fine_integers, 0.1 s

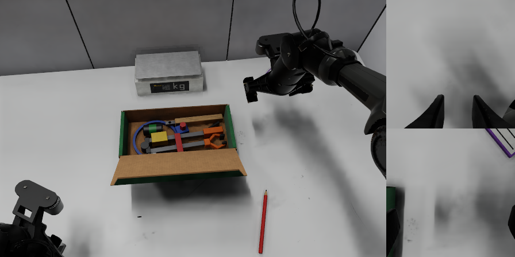R 460 -237 106, 33 2 -94, 8 -100 1, 97. L 171 235 72, 19 -12 -97, -51 -86 1, 24. Camera 12 -8 677, 54 -6 -84, -10 -99 0
46019,-23726,10561,-30862,-1270,-5247,9719,17102,23453,7218,29469,-8092,3370,2425

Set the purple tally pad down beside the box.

51155,-26467,9006,-30936,5581,-6797,10016,17102,23454,7218,29464,-8092,3394,2474
